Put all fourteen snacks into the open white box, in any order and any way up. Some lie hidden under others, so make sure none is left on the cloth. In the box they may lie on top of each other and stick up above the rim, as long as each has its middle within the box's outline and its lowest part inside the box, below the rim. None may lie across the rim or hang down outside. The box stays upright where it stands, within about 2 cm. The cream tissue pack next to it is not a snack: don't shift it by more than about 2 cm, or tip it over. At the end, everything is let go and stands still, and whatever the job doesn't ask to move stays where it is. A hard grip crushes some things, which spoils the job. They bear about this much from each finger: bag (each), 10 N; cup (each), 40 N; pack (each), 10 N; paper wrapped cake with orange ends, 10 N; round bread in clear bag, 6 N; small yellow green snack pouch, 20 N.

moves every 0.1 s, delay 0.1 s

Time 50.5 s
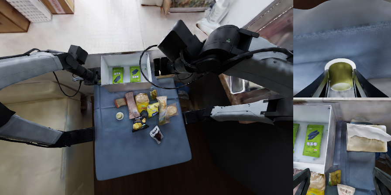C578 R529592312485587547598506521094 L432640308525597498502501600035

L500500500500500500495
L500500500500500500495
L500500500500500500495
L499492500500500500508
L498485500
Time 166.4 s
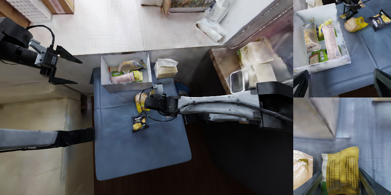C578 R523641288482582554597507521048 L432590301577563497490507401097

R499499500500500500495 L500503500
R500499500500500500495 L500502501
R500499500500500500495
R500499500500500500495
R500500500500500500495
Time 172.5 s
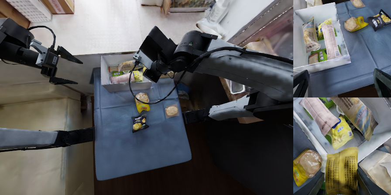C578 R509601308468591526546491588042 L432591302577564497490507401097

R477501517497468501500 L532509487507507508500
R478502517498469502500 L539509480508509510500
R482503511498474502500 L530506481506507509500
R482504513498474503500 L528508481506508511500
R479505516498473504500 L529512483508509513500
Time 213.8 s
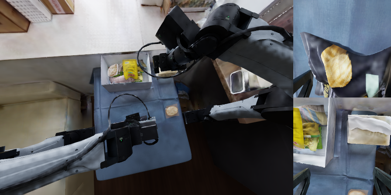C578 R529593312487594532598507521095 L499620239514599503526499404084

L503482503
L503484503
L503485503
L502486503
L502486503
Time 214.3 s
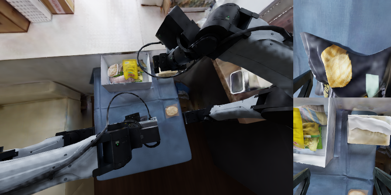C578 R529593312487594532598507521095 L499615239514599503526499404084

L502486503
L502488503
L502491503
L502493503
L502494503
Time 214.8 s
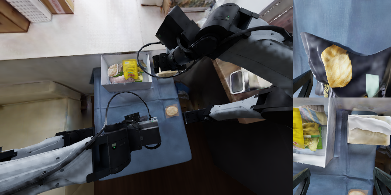C578 R529593312487594532598507521095 L499612239515599503526499403084

L502495503
L501497503
L500499502
hold
hold
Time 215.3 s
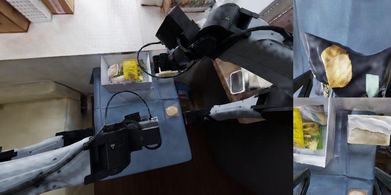C578 R529593312487594532598507521095 L499611239515599504526500404084

hold
hold
hold
L495499510
L491497520500500499500
L485495531500501498500
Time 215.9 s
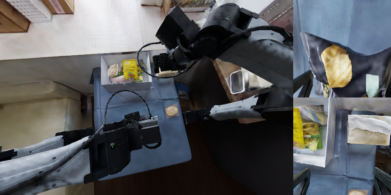C578 R529593312487594532598507521095 L499610242515599505527500404084

L481494534500503498500
L477498533500504500500
L476503531499506501500
L476506530498507501500
L477505529497507500500
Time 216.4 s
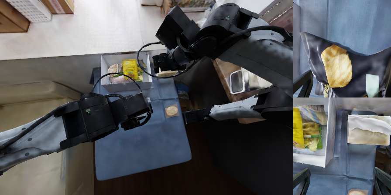C578 R529593312487594532598507521095 L492605259519598509528503404084

L483505517497506500500
L484505516497507500500
L483504520497507499500
L480502528497506498500
L486502518497506499500
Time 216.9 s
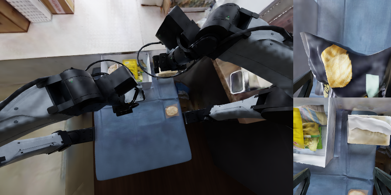C578 R529593312487594532598507521095 L485604273521597509525503403084

L489500518497507498500
L491498523498507496500
L489497531498506495500
L493502522497506497500
L494505521497507498500
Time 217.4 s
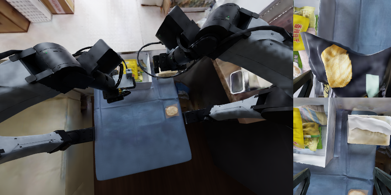C578 R529593312487594532598507521095 L477601286524597510523504403084

L493507524496507498500
L489506532496506497500
L493506524497506497500
L495508523497506497500
L494508525496507497500
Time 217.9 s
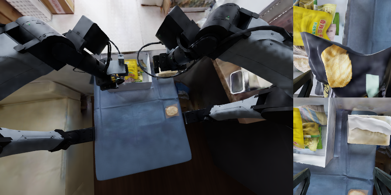C578 R529593312487594532598507521095 L471599298526596510520505402084

L491509533496506496500
L494511524496505497500
L495514523497506496500
L495516526497506496500
L491519532496506496500
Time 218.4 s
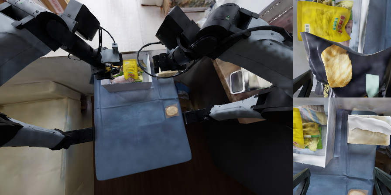C578 R529593312487594532598507521095 L465599311529595510517505402084

L494519523496505497500
L497527519496505496500
L499534517496505496500
L499536518496505495500
R504505493499501500500 L500543513496504496500
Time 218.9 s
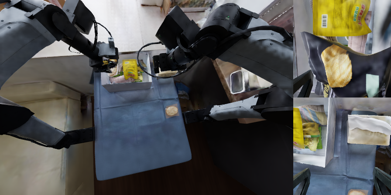C578 R529593312487594532598507521095 L460605322531595509514505401084

R508510485498502499500 L504547505497504496500
R513514475496503499500 L506546495494503497500
R514513469495504501500 L504543489492502498500
R510510469496503502500 L505535491493502498500
R509512468494504503500 L504529491493502498500
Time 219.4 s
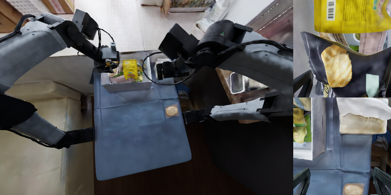C578 R535599304493596527598502518095 L459615326533594511512508401084

R510515466493505502500 L504524491493501498500
R511517465492505501500 L504523491493501498500
R510516464492505501500 L504523491493501498500
R512517463491506501500 L504522492493501498500
R511517463491506501500 L504522492493501498500
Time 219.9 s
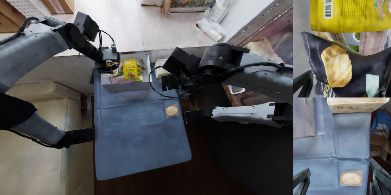C578 R542606292496598518599501512095 L459616326533594510511507401084

R512517463491506501500 L503519493494501499514
R512518462491506500500 L502512495496500499514
R512517463491506500500 L502504498499500499507
R512518463492506500500
R513519463492506501500
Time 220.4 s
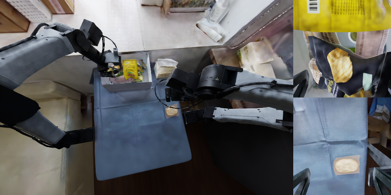C578 R550614277501600507600498506095 L460621324535594505511501401097

R508514471494505501500
R506510476495505501500 L500487500
R504510478496504501500 L500474500
R503507483497503501500 L499461501501495498500
R499503490498502502500 L499455505504491495500
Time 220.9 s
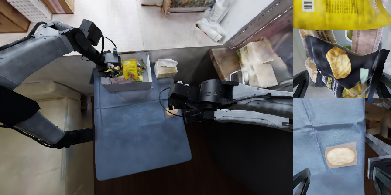C578 R555620268503600501600497502095 L460620322534594503511499401097

R497501495 L498456503503489494500
R497501495 L497453503504488494500
R498501495 L499458504505491495500
R497500496 L497463501505492495500
R498500497 L494469498504493495500
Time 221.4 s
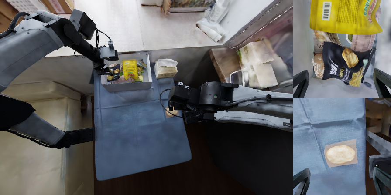C578 R555620266502600500600498500095 L459612323537593505520498402097

R498500498 L491471495503493496500
L491476493502494497500
L492480494502494497500
L493482494502495497500
L493481495502495497500
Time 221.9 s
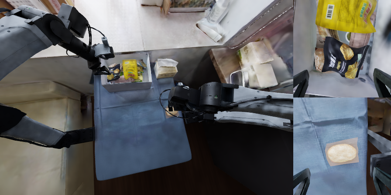C578 R554620266501600500600499500095 L456608321539592508526497403097

L494481496503495497500
L496482497503496497500
L498484498503497498500
L499485499503498498500
L498486500503498499500
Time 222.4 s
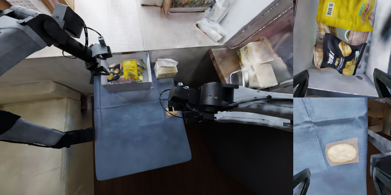C578 R554620266501600500600499500095 L455606320541591509529496404097

L498485500503498499500
L498485500503498499500
L499487500503498499500
L499491500
L499496500
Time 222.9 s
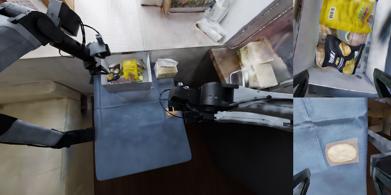C578 R554620266501600500600499500095 L455603319542590511530498405097

hold
hold
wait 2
R500514500500501500500 L491498494501501499500
R500527500500502500500 L483494487503501497500
R504534499499503499500 L475488480506503494500
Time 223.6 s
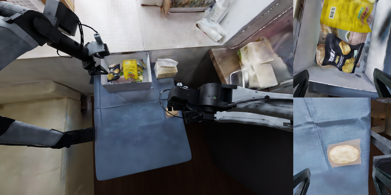C578 R553622266499600500600501500095 L453603318542590512532498405097

R505534498499504497500 L473482477509505491500
R505533498499504497500 L474482475510507490500
R505529498499503497500 L475484474510508489500
R505527498499502497500 L476486473510509489500
R504522498499502497500 L480487476509509490500
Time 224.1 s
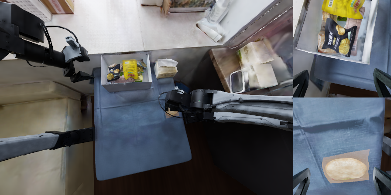C578 R553635266497600501600503497095 L439596309550584521533505406097

R505520498499501497500 L484488480508509492500
R504518499499501497500 L487490481507508493500
R504512499499501497500 L494496485504507495500
R504507499499501497500 L501499490502506497500
R503504499 L505501494500506498500
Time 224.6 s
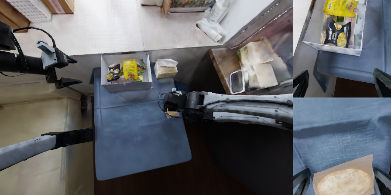C578 R553641266499600500600501496095 L430591303558577528530512405097

R503504499 L504503495499504498500
R503504499 L504503496499504498500
R502503499 L503503497499503498500
L502503498
L501504498
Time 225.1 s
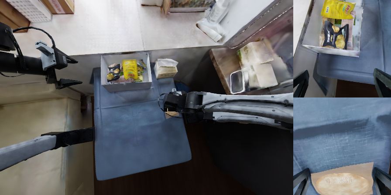C578 R554642265500600500600500496095 L431591302560576526527512404097

R500500500500500500495 L501504499
R500500500500500500495 L500503500
R500500500500500500495 L500502501
R500500500500500500495 L500502501
R500500500500500500495
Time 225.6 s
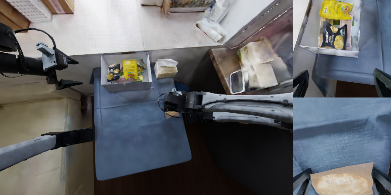C578 R554642265500600500600500495089 L432592301561575525526511404097

R500500500500500500495
R500500500500500500495
R500500500500500500495
R500500500500500500495
R500500500500500500495
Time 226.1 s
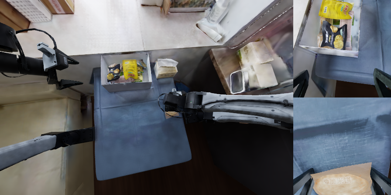C578 R554642265500600500600500495082 L432592301561576525526511404097

R500500500500500500495
R500500500500500500509
hold
R500492500
R500485500
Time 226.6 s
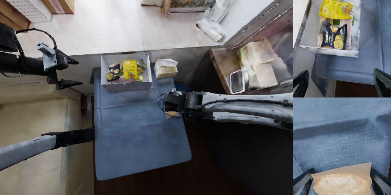C578 R554642265500600500600500495081 L432592301561576525526511404097

R498470501
R492456503501500504500
R484462505502500507500
R485462505502500507500
R491462503501500504500
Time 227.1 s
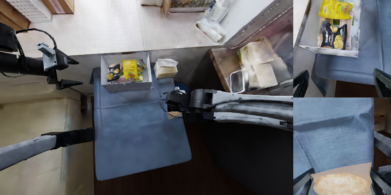C578 R556633265504600499600496495081 L432592301561576525526511404097

R490458503501500505500
R488461504502500506500
R490467504501500505500
R491472503501500505500
R492475503501500505500
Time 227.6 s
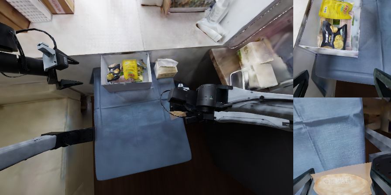C578 R556622265505600499600495495081 L432592301561576525526511404097

R493477503501500505500
R493479503501500505500
R493480503501500504500
R494480503501500504500
R494480503502500504500
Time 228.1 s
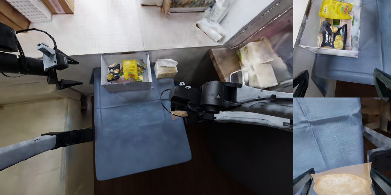C578 R555617265505600499600495495081 L432592301561576525526511404097

R494482503502500504500
R494485503502500505500
R495487503502500505500
R495488503501500504500
R495489503501500504500
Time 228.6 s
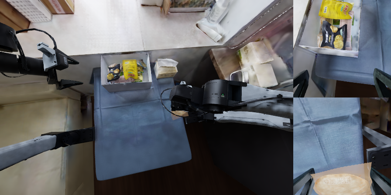C578 R555615265504600499600496495081 L432592301561576525526511404097

R495489503501500504500
R497491502501499503500
R498494501
R499497501
hold
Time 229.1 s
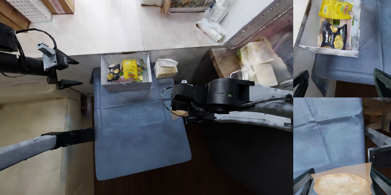C578 R554613265501600500600499495081 L432592301561576525526511404097

hold
hold
R493497508501499501500
R486495515501498501500
R478493524502497502500
